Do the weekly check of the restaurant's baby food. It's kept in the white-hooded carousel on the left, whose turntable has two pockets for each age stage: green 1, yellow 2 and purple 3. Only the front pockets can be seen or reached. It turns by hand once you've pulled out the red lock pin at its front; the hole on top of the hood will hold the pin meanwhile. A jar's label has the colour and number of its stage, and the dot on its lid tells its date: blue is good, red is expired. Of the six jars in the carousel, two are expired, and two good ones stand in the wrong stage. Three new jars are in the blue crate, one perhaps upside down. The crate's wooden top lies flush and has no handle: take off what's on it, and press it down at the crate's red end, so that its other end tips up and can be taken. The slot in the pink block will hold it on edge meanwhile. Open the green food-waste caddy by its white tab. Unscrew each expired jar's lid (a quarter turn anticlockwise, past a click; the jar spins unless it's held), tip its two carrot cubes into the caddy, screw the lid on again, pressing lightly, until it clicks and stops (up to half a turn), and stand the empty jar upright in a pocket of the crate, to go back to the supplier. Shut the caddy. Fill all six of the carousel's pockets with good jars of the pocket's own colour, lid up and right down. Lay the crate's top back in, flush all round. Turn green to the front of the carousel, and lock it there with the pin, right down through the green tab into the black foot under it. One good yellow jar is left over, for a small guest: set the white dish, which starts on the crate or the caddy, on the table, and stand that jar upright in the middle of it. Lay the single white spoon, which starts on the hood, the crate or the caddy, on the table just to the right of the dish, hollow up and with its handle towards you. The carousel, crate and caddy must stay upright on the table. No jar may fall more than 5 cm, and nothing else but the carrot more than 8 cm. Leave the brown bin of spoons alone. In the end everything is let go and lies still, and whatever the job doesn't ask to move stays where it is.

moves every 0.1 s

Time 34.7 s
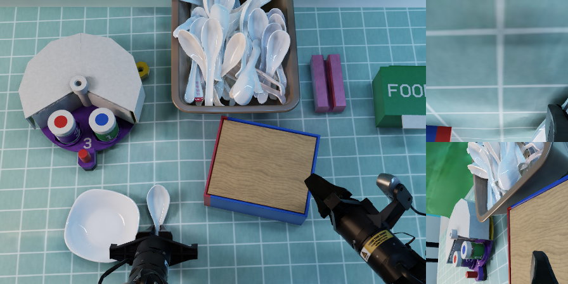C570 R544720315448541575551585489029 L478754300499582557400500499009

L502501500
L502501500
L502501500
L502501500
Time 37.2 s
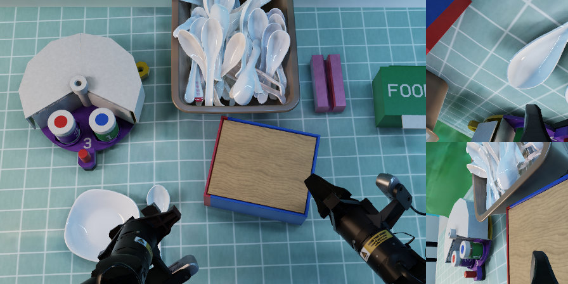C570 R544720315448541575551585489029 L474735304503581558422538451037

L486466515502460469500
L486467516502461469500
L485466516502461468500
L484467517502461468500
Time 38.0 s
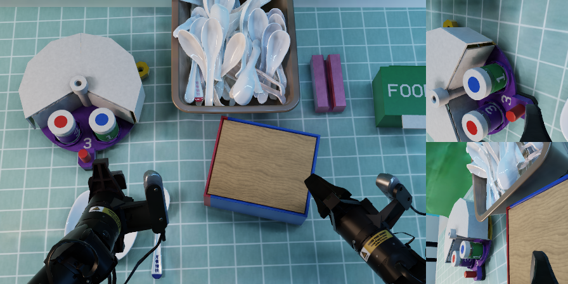C570 R544720315448541575551585489029 L464721312503579562519560422037

L476484523498459472500
L476493523496458473500
L476500522494458473500
L477506521493458474500
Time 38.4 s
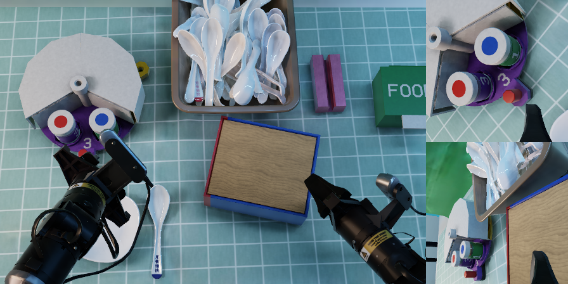C570 R544720315448541575551585489029 L458721319499582558568543440037

L477510521493458474500
L478513520493458475500
L479514520493458475500
L481514519494459476500
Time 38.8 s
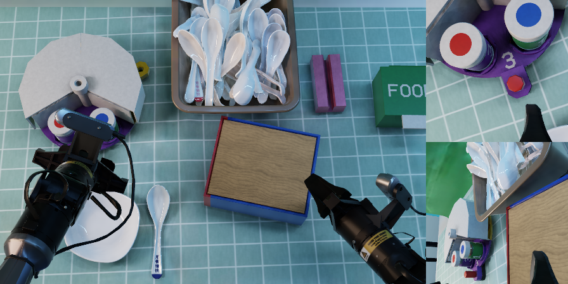C570 R544720315448541575551585489029 L452727324497587549596517477037

L482513517494460477500
L484513513497473485500
L486513510499485492500
L491506507501494497500
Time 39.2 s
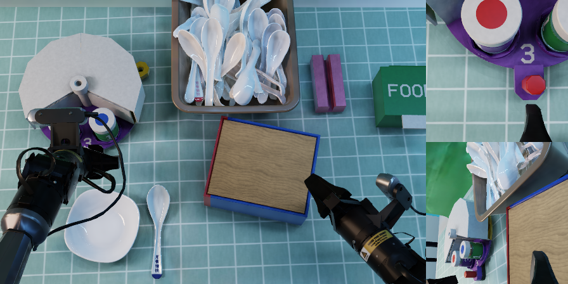C570 R544720315448541575551585489029 L448734327497590543600501504037

L495500505502497499500
L496497503
L496496503
L497496502
L496496502
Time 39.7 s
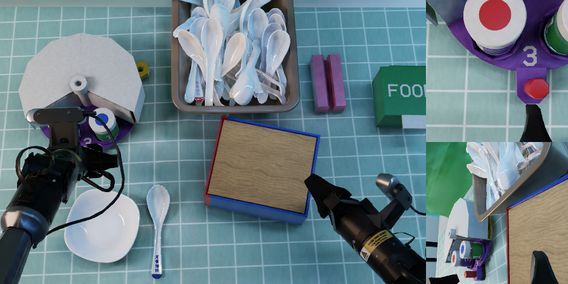C570 R544720315448541575551585489029 L447734328497590543600500505037

L497496502
L498497502
L499497501
L499497501
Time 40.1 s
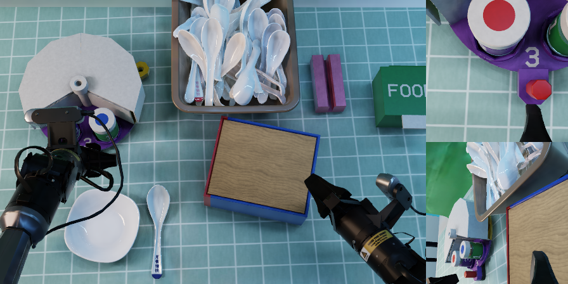C570 R544720315448541575551585489029 L447734328497590544600500507037

L499497501
L500498501
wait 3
L498509507
L495520514
L495529514
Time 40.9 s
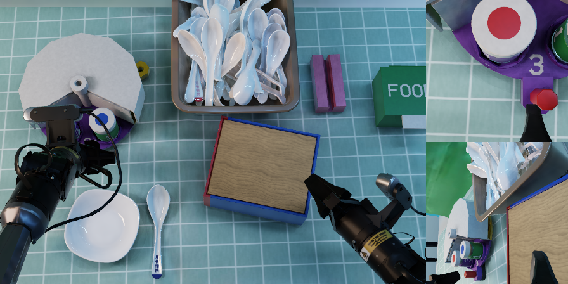C570 R544720315448541575551585489029 L446737331497589545600500507037

L496533510
L498530505
L498528500
L499519498
